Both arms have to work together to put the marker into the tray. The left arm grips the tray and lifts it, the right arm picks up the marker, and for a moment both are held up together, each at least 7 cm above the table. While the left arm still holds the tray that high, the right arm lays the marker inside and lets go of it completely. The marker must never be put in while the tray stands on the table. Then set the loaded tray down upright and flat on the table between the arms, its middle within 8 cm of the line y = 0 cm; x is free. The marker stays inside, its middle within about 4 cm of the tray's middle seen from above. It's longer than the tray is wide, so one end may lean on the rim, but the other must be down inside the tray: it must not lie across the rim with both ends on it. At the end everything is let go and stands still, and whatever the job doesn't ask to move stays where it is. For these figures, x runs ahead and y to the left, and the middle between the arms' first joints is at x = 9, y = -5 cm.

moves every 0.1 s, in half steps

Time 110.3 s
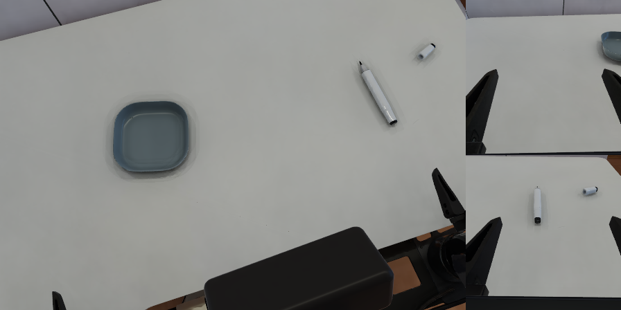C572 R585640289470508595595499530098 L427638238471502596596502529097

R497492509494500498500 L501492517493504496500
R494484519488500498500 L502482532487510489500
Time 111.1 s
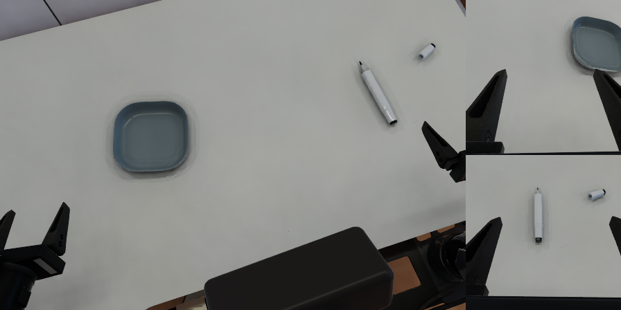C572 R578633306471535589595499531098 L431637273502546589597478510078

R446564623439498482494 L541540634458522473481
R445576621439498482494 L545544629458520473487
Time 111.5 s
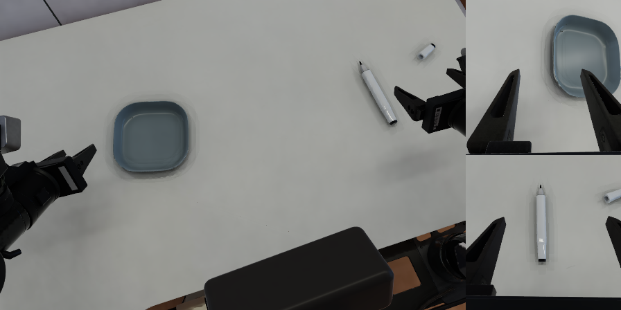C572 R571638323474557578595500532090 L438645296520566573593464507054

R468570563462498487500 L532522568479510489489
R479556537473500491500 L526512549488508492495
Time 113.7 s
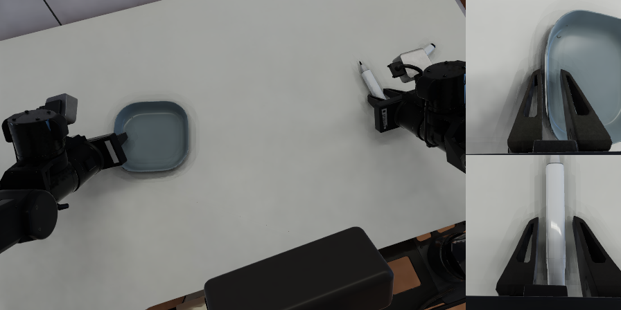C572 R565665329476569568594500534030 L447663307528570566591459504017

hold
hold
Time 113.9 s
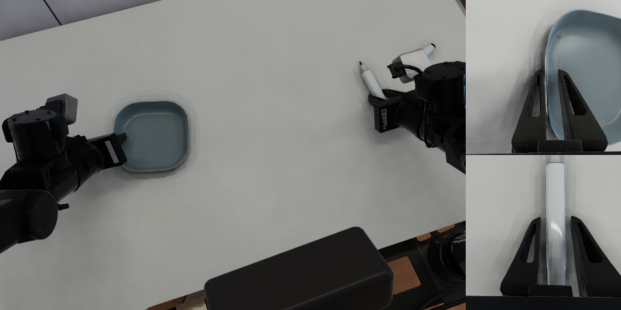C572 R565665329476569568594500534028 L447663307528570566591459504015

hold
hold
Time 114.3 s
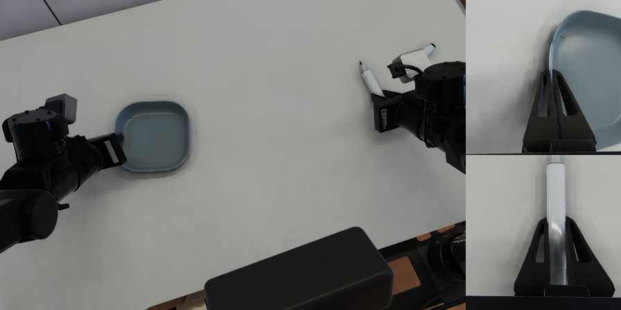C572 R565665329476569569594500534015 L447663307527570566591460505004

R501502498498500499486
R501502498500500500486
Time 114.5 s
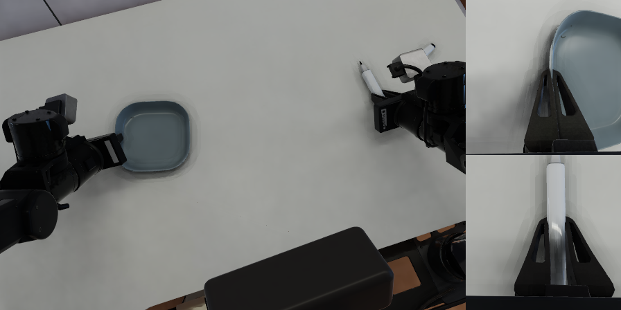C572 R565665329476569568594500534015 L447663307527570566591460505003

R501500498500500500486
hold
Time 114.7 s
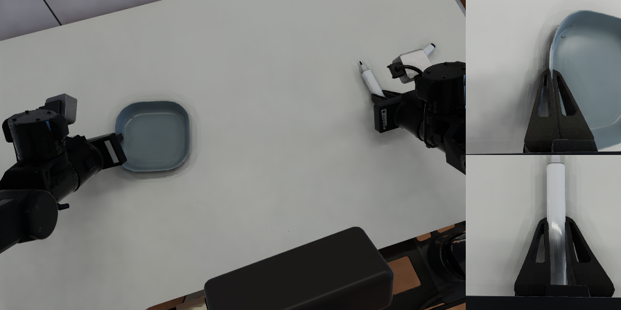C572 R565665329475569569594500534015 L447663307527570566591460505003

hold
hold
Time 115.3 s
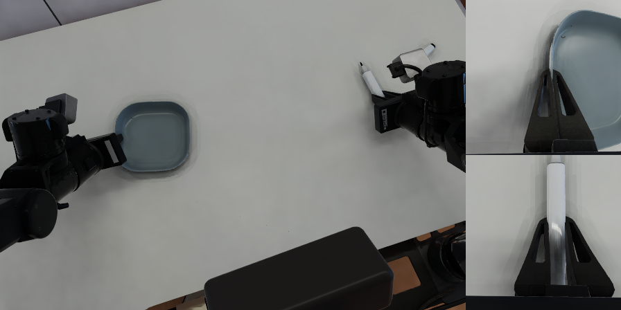C572 R565665328477571567594500534015 L447663306528571565591460505003

R479428489500482500490 L510452501501512498498
R458394486504464499490 L516430508504524499498
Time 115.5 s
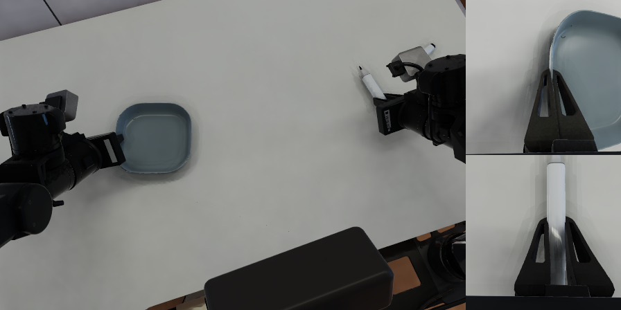C572 R564660325473575561591499541015 L449659306532572562592460500003

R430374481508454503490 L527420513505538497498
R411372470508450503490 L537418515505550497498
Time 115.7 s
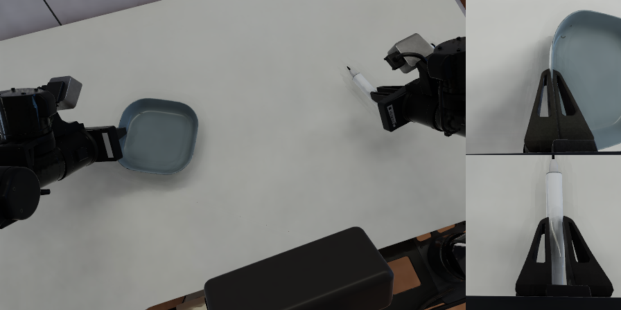C572 R557650323465575556584498555007 L452651306542571556590460484003

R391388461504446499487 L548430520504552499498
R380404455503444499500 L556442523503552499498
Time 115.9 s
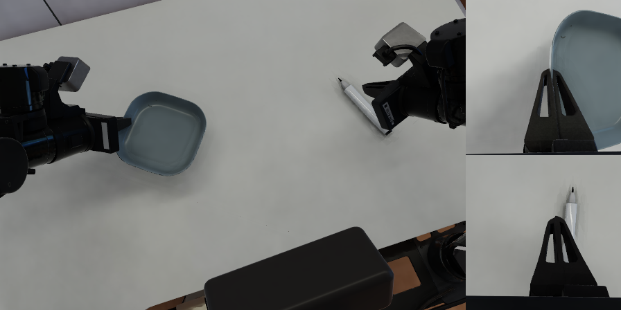C572 R548640319457575550573497568000 L457645308552571548585460466003

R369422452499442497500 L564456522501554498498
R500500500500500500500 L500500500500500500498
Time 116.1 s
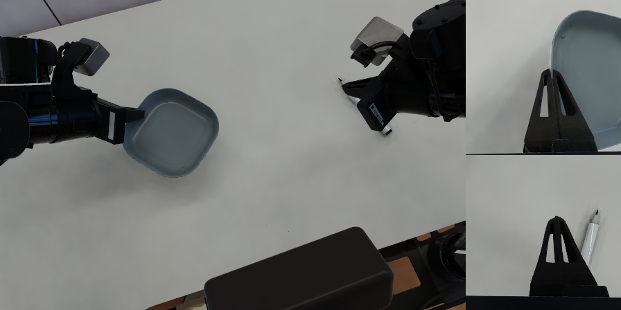C572 R539634316451575544563496577000 L461643310558571541580460455003

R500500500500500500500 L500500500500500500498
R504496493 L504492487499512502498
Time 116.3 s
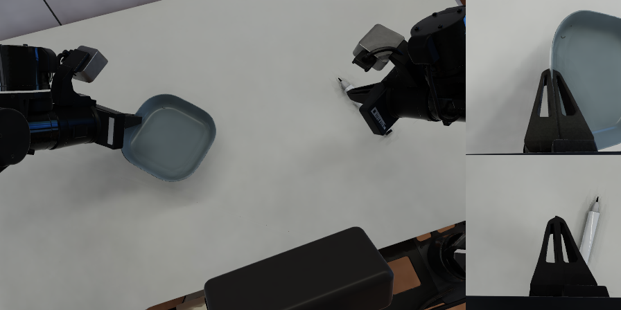C572 R542636315454578543565497576000 L461644308557572539580461455003

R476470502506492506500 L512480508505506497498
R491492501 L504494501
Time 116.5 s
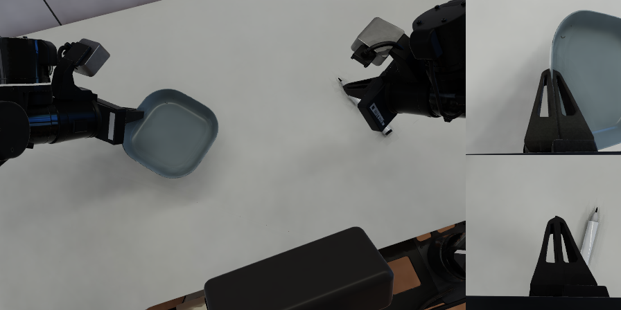C572 R540634315452576543564496577000 L461643309558571539580461454003

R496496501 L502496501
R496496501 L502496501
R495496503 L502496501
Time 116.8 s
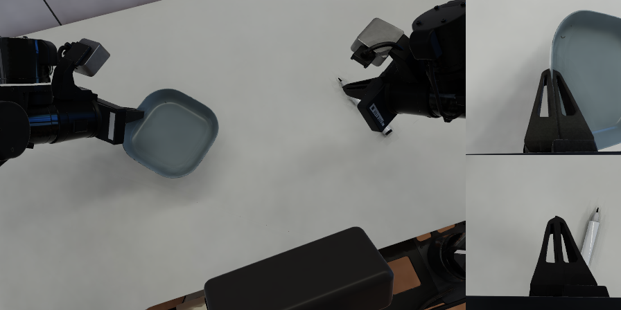C572 R540634315452576543564496577000 L461643309558571540580461454003

R495496503 L502496501
hold
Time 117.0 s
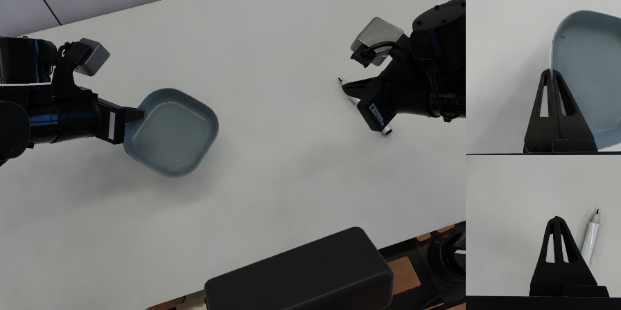C572 R540634315452576543564496577000 L461642309558571540580461454003

hold
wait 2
R506514502500504500531
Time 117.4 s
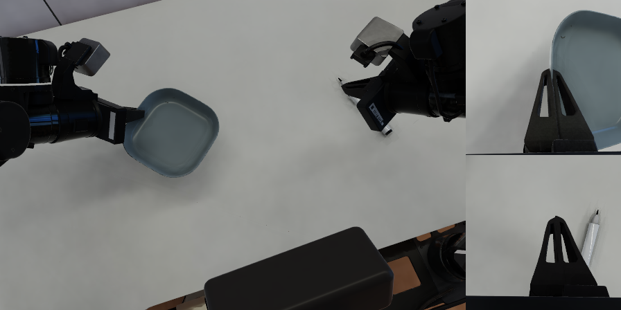C572 R540634315451575544563496577005 L461642309558571540579461454003

R511528506500508500531
R539546515497518501540
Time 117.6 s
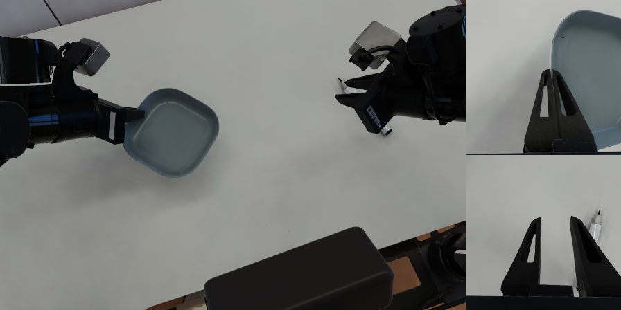C572 R540637316452575545565497576033 L461642309558571540579461454003

R561554525497524503536
R576550530496528501540
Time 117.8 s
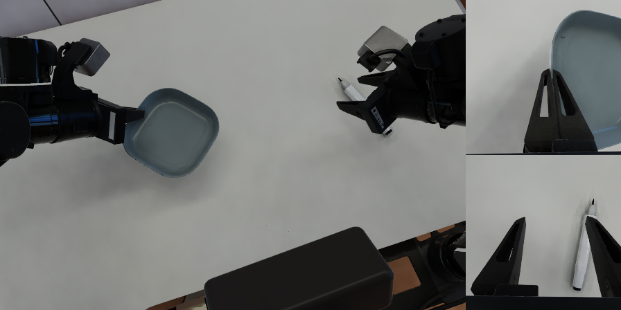C572 R546642318454575547570498571062 L461642309558571540579461454003

R580538533497528501533
R563522527499522502518
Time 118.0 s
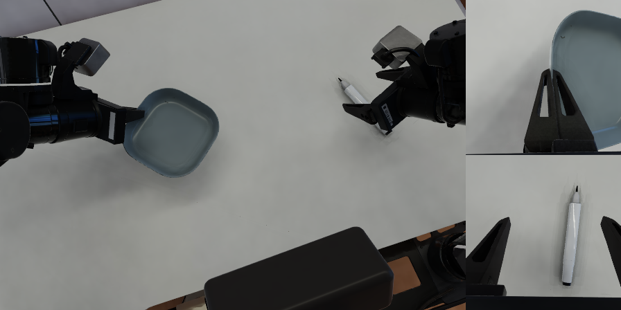C572 R552645321457575550575499566085 L461642309558571540579461454003

R550516521497518501506
R528506511499510502500
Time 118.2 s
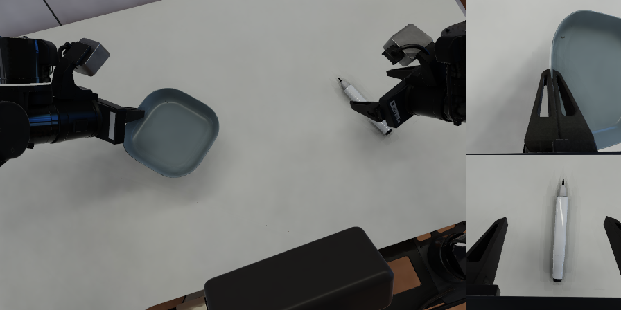C572 R555647322459575551578500562088 L461642309558571540579461454003

R515504507
R508502503
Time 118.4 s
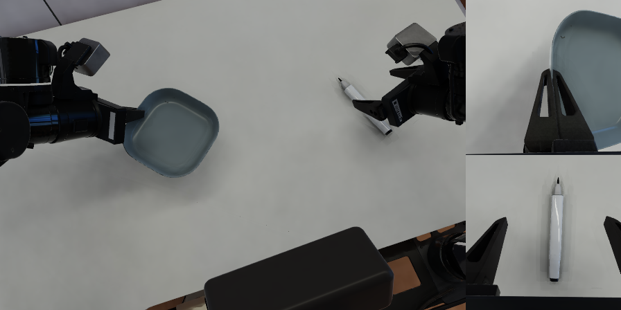C572 R556647323459575552579500562088 L461642309558571540579461454003

R504500501
hold
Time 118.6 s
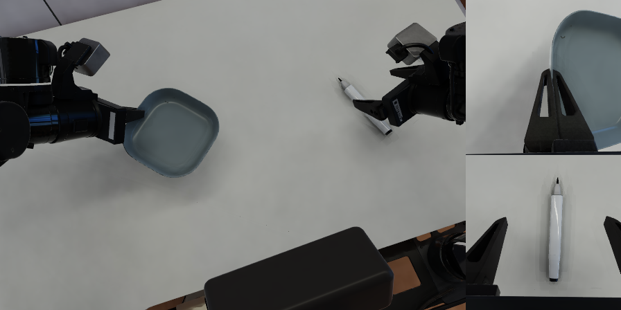C572 R556647323459575552579500562088 L461642309558571540579461454003

hold
R507518498499502497478
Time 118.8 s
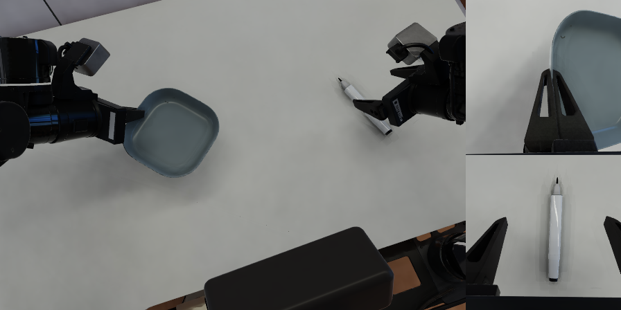C572 R557647323459575552579500561083 L461642309558571540579461454003

R510536495499504497478
R513560494497506497465
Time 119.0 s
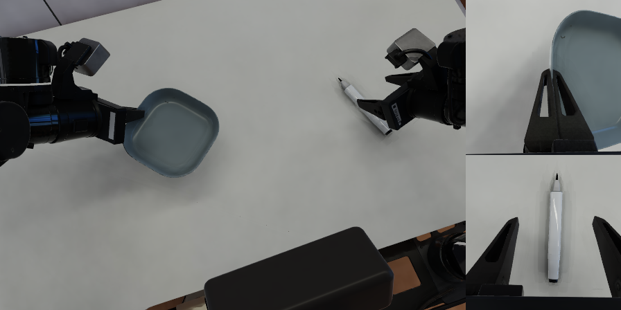C572 R557650323460575553579500561061 L461642309558571540579461454003

R515576494495508496476
R511576493495506496479
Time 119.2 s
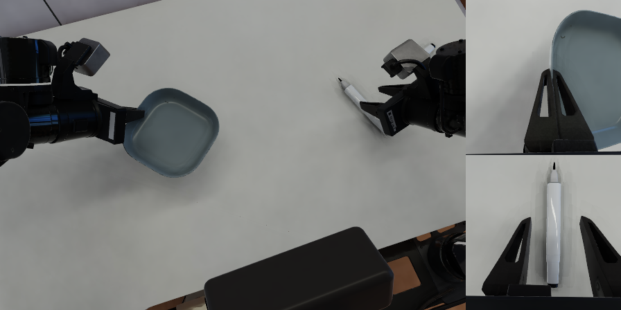C572 R558657322461575554581500559042 L461642309558571540579461454003

R506568494495502496490
R504550495495500496495
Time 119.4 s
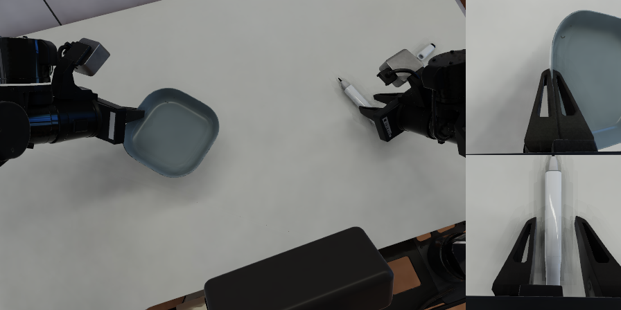C572 R559662322462575554581500558035 L461642309558571540579461454003

R503538497495502496500
R503522499496502499492
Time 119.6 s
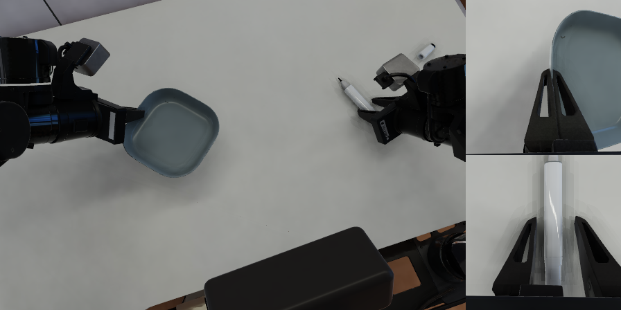C572 R559664322463576553581499558033 L461642309558571540579461454003

R501512498498500499492
R500506500
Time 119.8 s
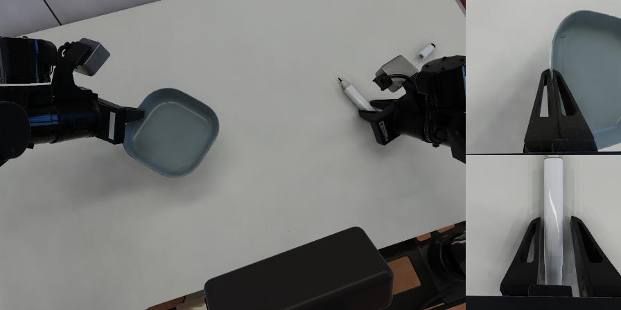C572 R559665322463576553582500558028 L461642309558571540579461454003

hold
hold
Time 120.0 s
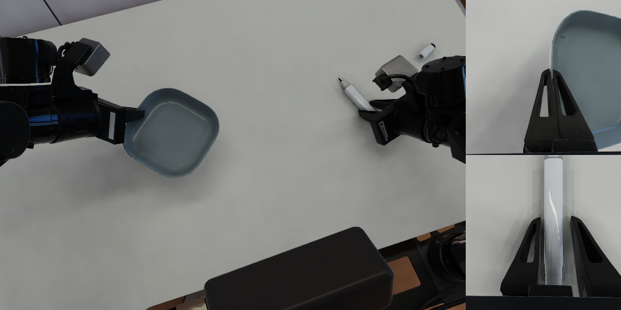C572 R559665322463576553582500558028 L461642309558571540579461454003

hold
R501502498498500499473
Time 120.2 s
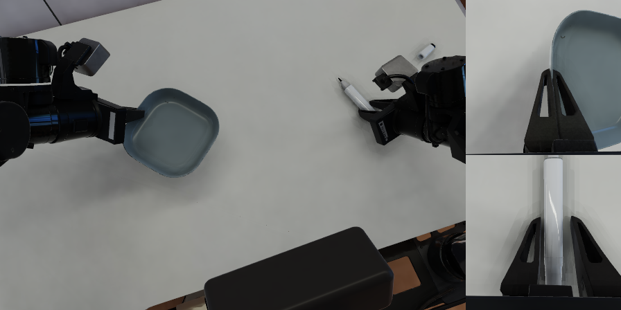C572 R559665322463576553581500558021 L461642309558571540579461454003

R501502498498500499473
R501502498498500499486
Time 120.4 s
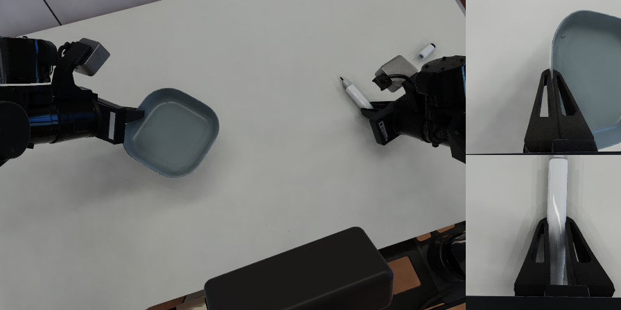C572 R559665322462576553581500558015 L461642309558571540579461454003

R501502498498500499486
R501502498498500499486
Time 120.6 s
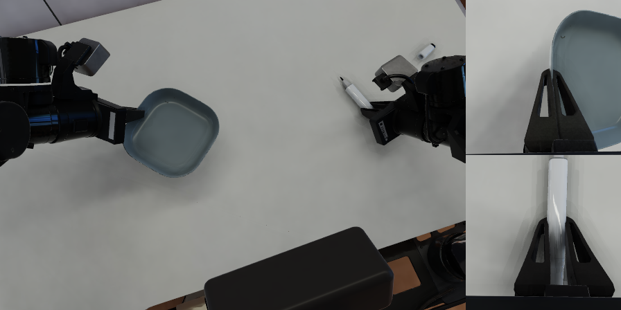C572 R559665322463576553581500558015 L461642309558571540579461454003

hold
hold
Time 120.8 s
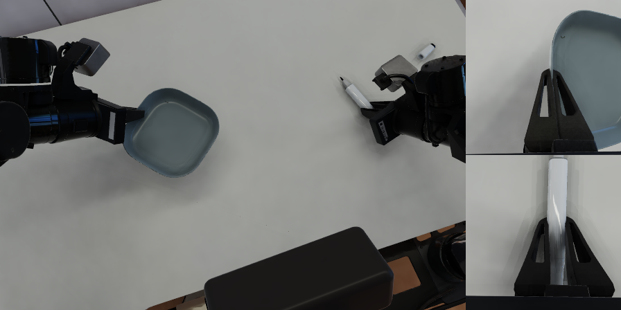C572 R559665322463576553581500558015 L461642309558571540579461454003

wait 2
R501484498 L502494501
R499468496 L506490500
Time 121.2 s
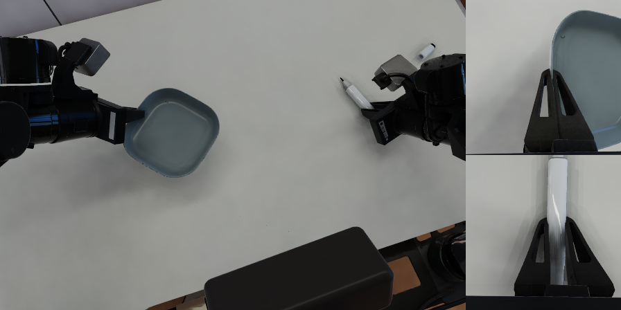C572 R559665321464578550581500558015 L462642309558571540579460454003

R489436490503488499490 L516488497498504499498
R474406489505476497490 L522486497500506500498
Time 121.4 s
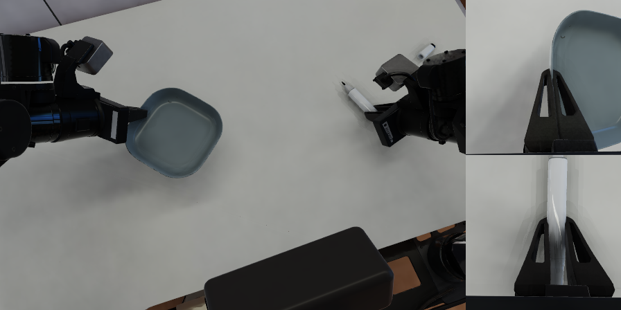C572 R559661319464581546579500562015 L463641309559571539579460453003

R448382485506466500490 L532488498500512500498
R430376475506460500490 L539492496498518499498
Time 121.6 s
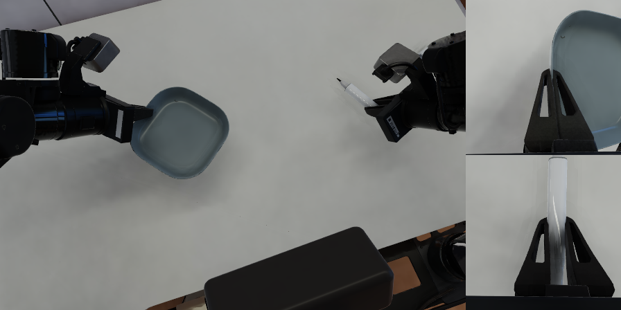C572 R555651316461582541571499570015 L467639308561570536576460449003

R411386464506456500490 L546496496498524499498
R398400457504454499490 L546500496497524501498
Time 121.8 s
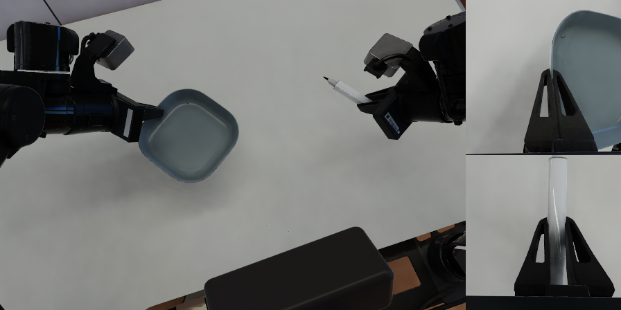C572 R547641313456583535561499579015 L471638307564571531572460443003

R390418450501452498490 L541500497498520499498
R384432450499452496490 L539500498500518500498
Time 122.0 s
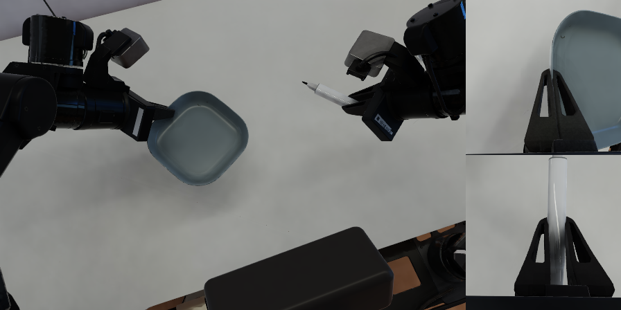C572 R538633308452583528549498587015 L475638307566570526568460439003

R377446450498452493490 L530502498500516500498
R372456448496452492490 L527502496498514499498
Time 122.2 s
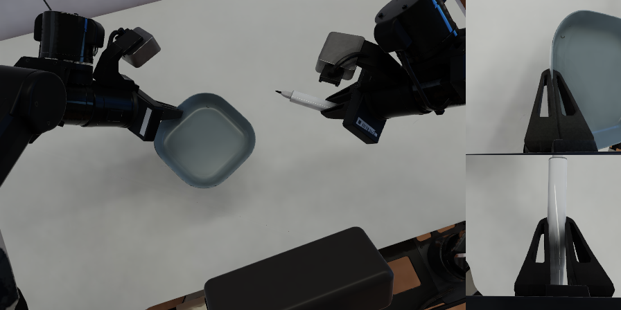C572 R528627303451585520535498594015 L478638307567570523564460435003

R370472452496454492490 L518502498497510501498
R369482456494456492490 L515502501500506500498
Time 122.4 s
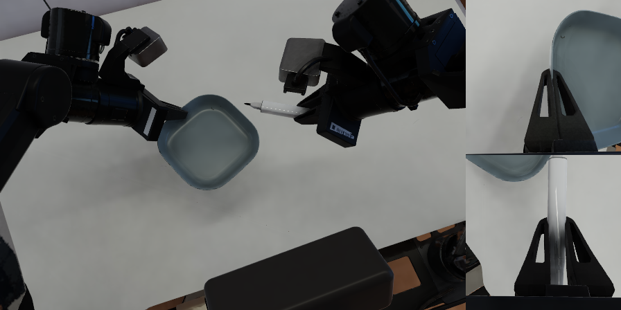C572 R517623299451586513521498598015 L479637306568570521563459433003

R384498467494464492490 L508504501
R396510478496472494490 L503504499
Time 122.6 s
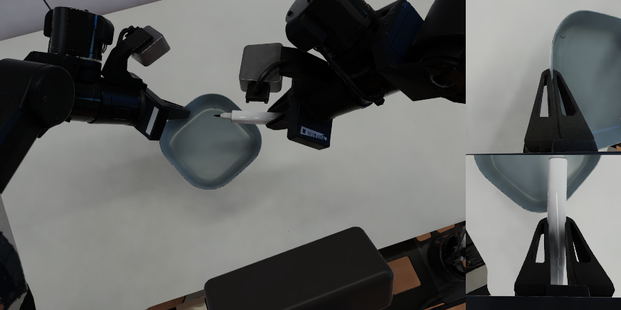C572 R508621296451587506511499599015 L480637307568570521562460433003

R424520487497484497490
R441520495498494499490 L500504500
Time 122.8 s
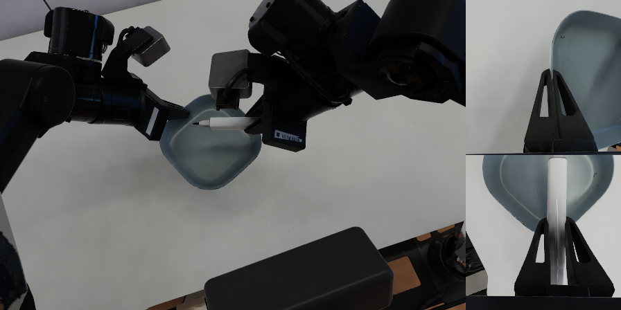C572 R502623295452588503507500600015 L480637307568570521562460433003

R467514497 L500504500
R484502499 L500504500
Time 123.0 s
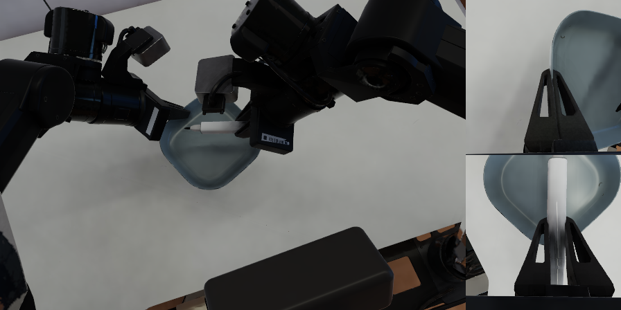C572 R499625295453588502506501600015 L480637307568570521562460433003

R494496500
R496492501
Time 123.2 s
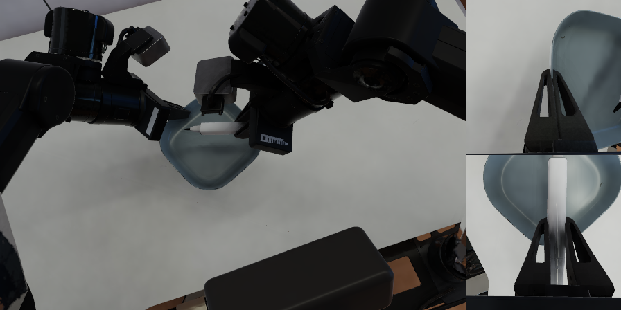C572 R499625295453588502506501600015 L480637307568570521562460433003

R496492501
R496492501
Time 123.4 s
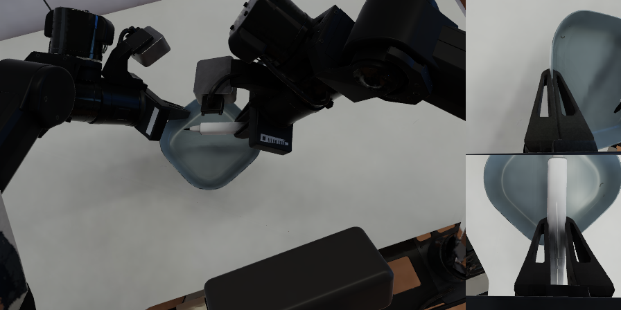C572 R499625295453588502506501600015 L480637307568570521562460433003

R496494501
R498496499
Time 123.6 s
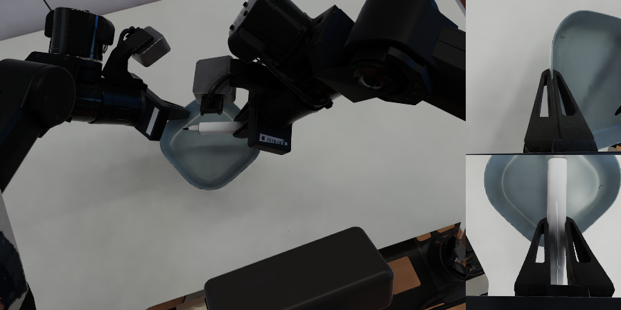C572 R499625295453588502506500600015 L480638307568570521562460433003

R498496499
hold
